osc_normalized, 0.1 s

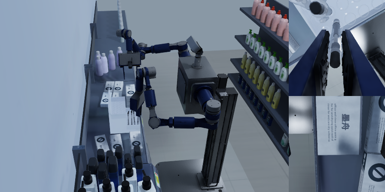R 410 -211 178, 0 26 -97, 100 0 0, 80. L 384 155 129, 3 -9 -100, -50 -86 6, 9. Camera 490 1562 1227, -8 -82 -56, -99 10 0

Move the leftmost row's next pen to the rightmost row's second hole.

[0.000, 0.000, 0.000, 0.000, 0.000, 0.000, -0.84, 0.000, -0.005, 0.049, 0.013, 0.006, 0.000, 0.94]
